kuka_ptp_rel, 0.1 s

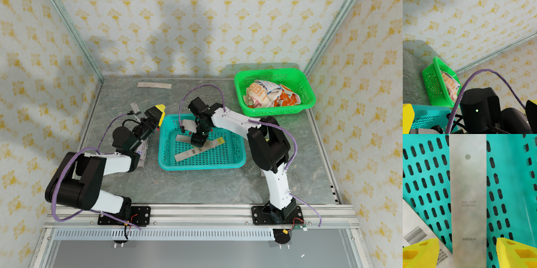R joints 40 122 93 -46 -11 -34, 331 21 37, 5 31 -95, 97 -23 -2, 50. L joints -8 86 21 76 28 -74, 353 153 222, 76 -63 17, -36 -19 91, 92. Camera -112 3 855, 50 -1 -87, 0 -100 0

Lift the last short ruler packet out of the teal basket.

R: PTP_REL {A1 0.00, A2 0.23, A3 -0.16, A4 0.38, A5 0.00, A6 0.00}
R: GRIP(49.1)
L: GRIP(91.9)
